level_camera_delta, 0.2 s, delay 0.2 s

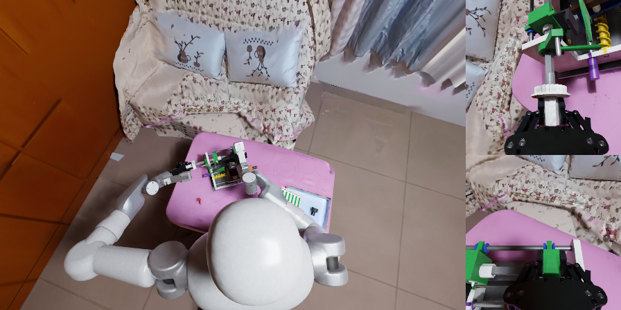R -2 1104 469, -24 50 83, 96 1 27, 22. L -241 1125 393, 58 57 58, 22 58 -78, 19. Camera 1262, -1 93 37, 100 2 0

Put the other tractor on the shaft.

R500500500500500500478 L513499504500500500481
